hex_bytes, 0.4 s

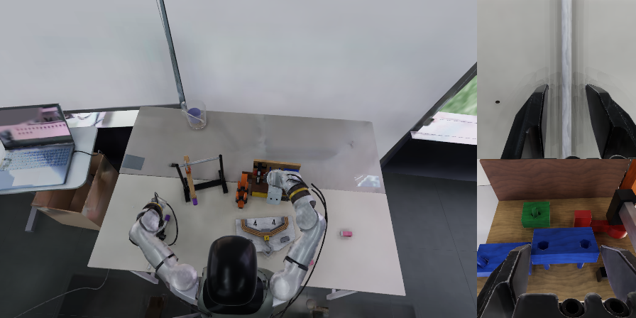R 138 965 493, 5 86 51, -99 -2 13, 55. L -319 1111 282, -9 93 -35, -97 -1 23, 28. Camera 1136, 0 86 51, 100 0 0

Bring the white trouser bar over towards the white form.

800800800800800800D3B7CB7F9885800800800A78
